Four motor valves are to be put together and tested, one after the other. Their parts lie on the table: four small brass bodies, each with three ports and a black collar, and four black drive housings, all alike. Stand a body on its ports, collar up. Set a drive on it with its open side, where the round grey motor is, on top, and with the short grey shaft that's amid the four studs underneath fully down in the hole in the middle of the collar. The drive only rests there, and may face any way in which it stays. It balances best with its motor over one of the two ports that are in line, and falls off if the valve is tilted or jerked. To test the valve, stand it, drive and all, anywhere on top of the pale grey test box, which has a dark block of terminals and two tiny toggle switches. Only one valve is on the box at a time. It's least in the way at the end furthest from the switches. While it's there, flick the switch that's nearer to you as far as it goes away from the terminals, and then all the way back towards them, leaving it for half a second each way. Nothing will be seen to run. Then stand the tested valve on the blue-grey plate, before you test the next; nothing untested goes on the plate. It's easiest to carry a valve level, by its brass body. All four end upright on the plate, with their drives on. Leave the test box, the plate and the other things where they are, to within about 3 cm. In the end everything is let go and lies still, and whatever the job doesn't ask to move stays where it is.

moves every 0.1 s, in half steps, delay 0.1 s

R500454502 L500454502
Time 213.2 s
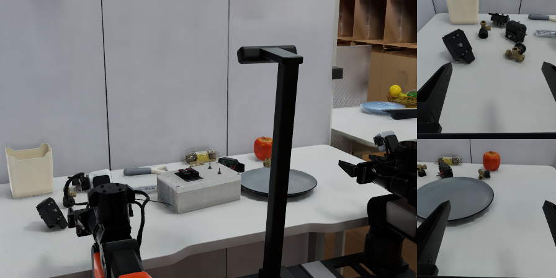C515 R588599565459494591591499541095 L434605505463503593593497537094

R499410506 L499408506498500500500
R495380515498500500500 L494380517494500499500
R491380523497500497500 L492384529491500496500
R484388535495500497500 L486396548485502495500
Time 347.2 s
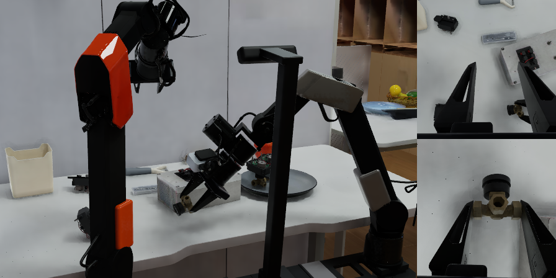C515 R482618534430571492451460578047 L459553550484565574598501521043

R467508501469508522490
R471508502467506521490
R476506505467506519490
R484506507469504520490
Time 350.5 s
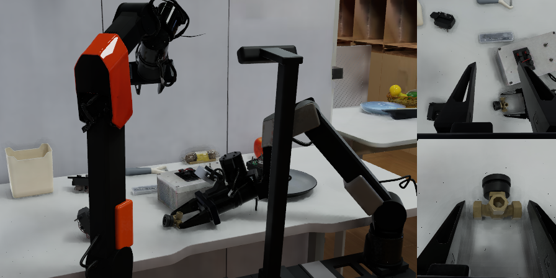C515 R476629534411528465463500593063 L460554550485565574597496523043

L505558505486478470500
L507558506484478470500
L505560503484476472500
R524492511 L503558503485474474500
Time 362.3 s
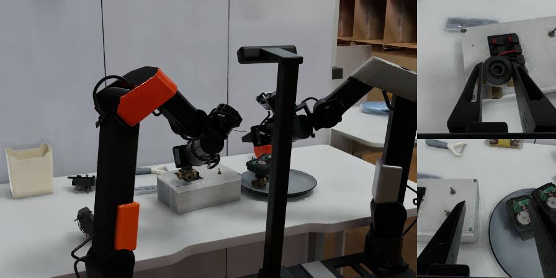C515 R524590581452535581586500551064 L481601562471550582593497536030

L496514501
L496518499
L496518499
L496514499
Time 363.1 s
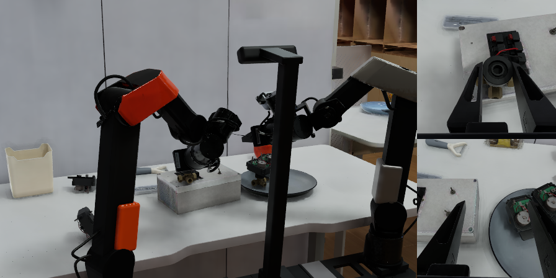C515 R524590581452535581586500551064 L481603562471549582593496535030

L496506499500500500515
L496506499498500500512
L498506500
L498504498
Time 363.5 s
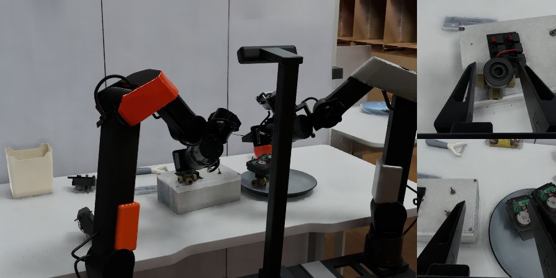C515 R524590581452535581586500551064 L481603563471549582593495536044

hold
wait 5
L509488479
L515474458
L491462474495494495505
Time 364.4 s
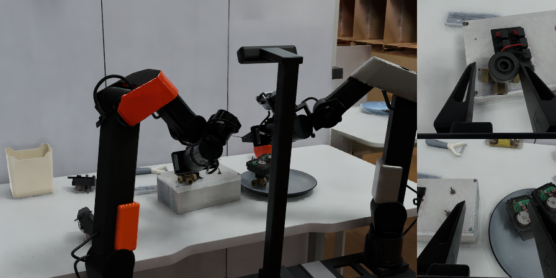C515 R524590581452535581586500551064 L480604561470550581593496536044

L457460499488486489505
L454468513490484490500
L447474517492484490509
L438482519488484489508
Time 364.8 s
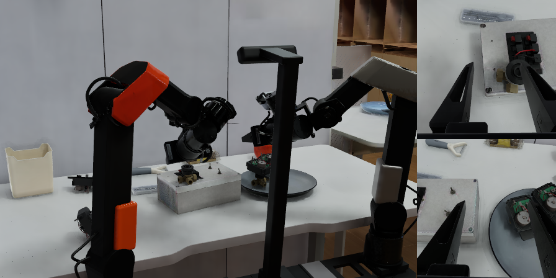C515 R524590581452535581586500551064 L475599558467558575590495543050

L422478522486478487505
L450482516493486492500
L449484509493486492513
L438490501488486487512
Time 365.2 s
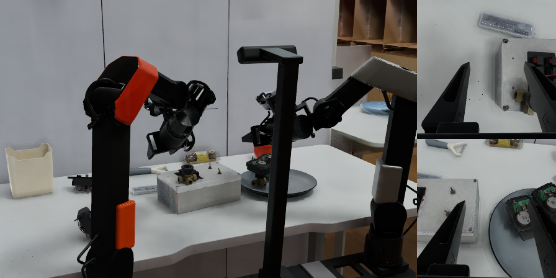C515 R524590581452535581586500551064 L464596561465566566585493552059

L420484503489480485507
L418486492487478485500
L420488483487478485500
L428490482487482485500
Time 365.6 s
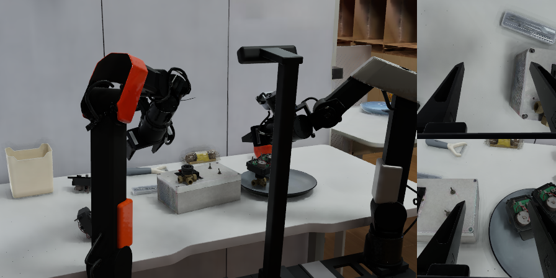C515 R524590581452535581586500551064 L451595560465576555578491562069

L432492473487482483500
L432494465488480481500
L442496465489482485500
L447496460489482483500
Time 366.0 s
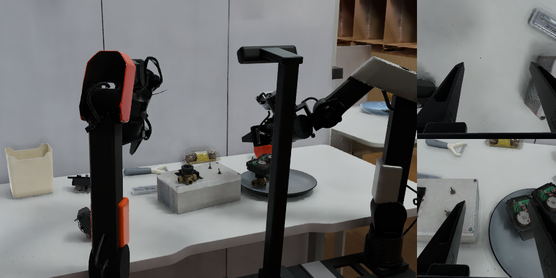C515 R524590581452535581586500551064 L440595554470585544570489570069

L451500451486482479500
L458498458491484484500
L464500457492482482500
L467506446487480475500
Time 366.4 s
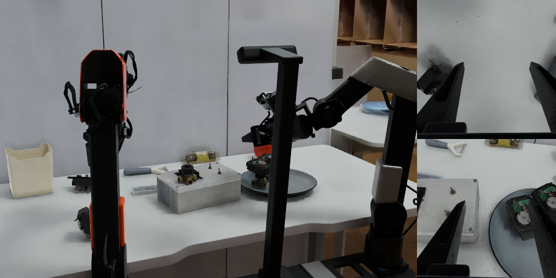C515 R524590581452535581586500551064 L431596545478592532559486579069

L465512443484478472500
L468518448484476472500
L475524456484478470500
L480528461482478470500
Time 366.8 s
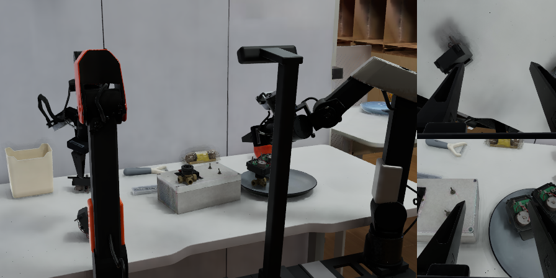C515 R524590581452535581586500551064 L427598535491597522547484587069

L483532466482476470500
L484532470482476468500
L486532472484478468500
L487534473484478468500
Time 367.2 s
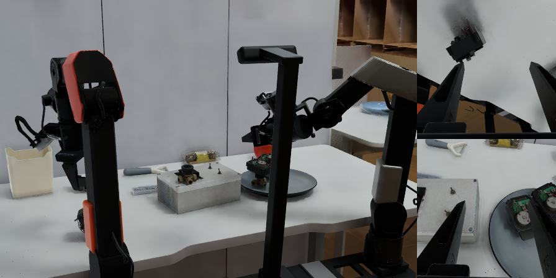C515 R524590581452535581586500551064 L425603528510599513531485594069

L491534476485478466500
L491532477485476466500
L490532479485476466500
L492530482487478466500
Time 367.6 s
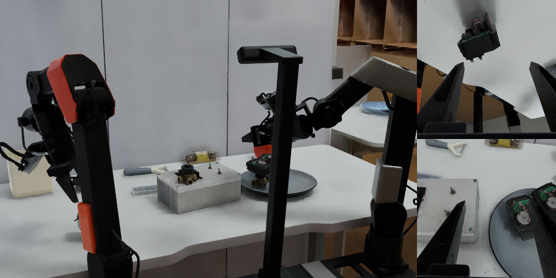C515 R524590581452535581586500551064 L424608523533594507511488599069

L494522489491486477500
L494518490492486482500
L495516493494486480500
L496516491494484478500
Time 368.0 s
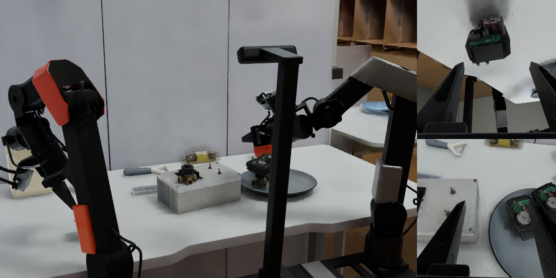C515 R524590581452535581586500551064 L423612521547588507499492600069

L497514493495490485500
L495512493495490485500
L495512495496488483500
L495516493494484478500
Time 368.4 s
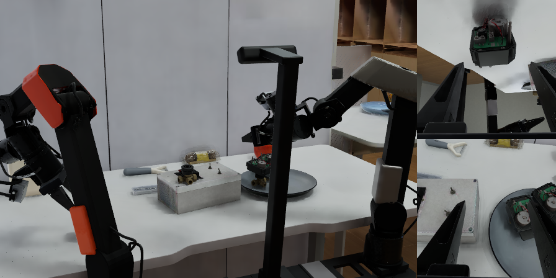C515 R524590581452535581586500551064 L423614520555583509491495599069

L497514495495490485500
L497510495495496493500
L498504500
hold
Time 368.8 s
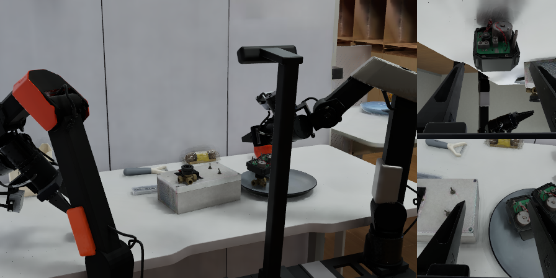C515 R524590581452535581586500551064 L423615519561578511485498599069

hold
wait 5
L510514502
L518526504498500502500
L524528503496502501500
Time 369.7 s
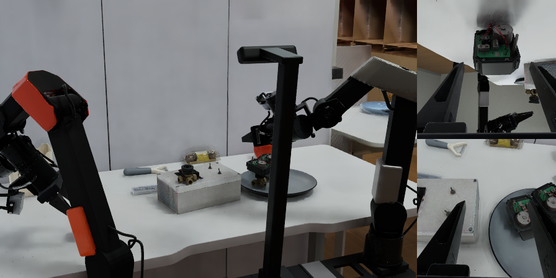C515 R524590581452535581586500551064 L423617519561578510484500599069

L523520505
L516512503
L512510503
L512510503
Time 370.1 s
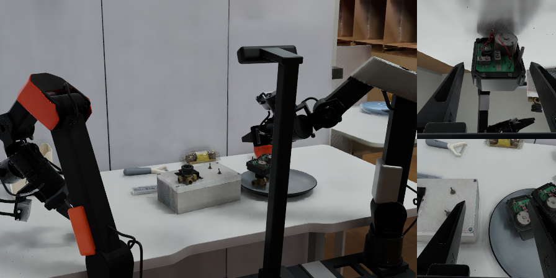C515 R524590581452535581586500551064 L426621519561579508485501599069

L514510503500500500500
L514510501
L514510503
L512510503
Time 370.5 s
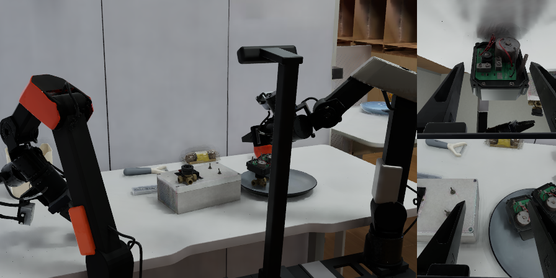C515 R524590581452535581586500551064 L428624520561579508484502599069

L508504502500502500490
L506500501500502500490
L503500503500502500494
hold
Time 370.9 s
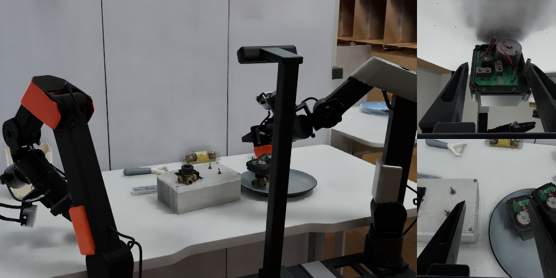C515 R524590581452535581586500551064 L429624520561579508484502599059

hold
hold
L502500500500500502479
L502500500500500500479
L500500500502500500487
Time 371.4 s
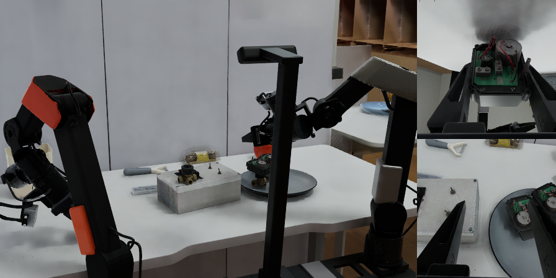C515 R524590581452535581586500551064 L429624520561579508485502599051

L500500500500500500488
L500500500500500500488
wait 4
L499480506505506505490
L496462511510512512490
L494458519516520520490
L495466523521524525490
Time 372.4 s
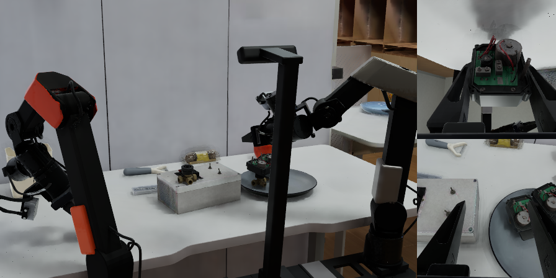C515 R524590581452535581586500551064 L429621521559581508490498599051

L496474526523526527490
L496478528523526527490
L496480530523526525490
L498480530523526525490
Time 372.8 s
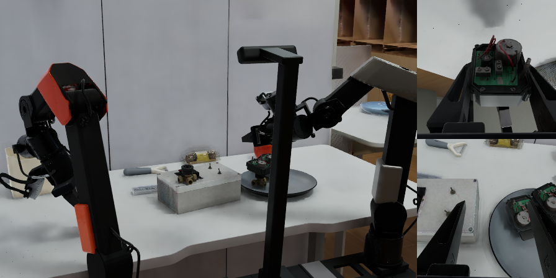C515 R524590581452535581586500551064 L428617526547588511508484598051

L500480531523526525490
L499478533523526525490
L501478535523526525490
L500476537525526526490
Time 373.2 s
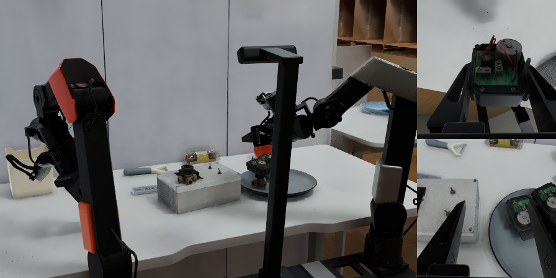C515 R524590581452535581586500551064 L427614532535592516528473592051

L502478537525526526490
L504480538525524526490
L506484538526524524490
L508486539526524524490
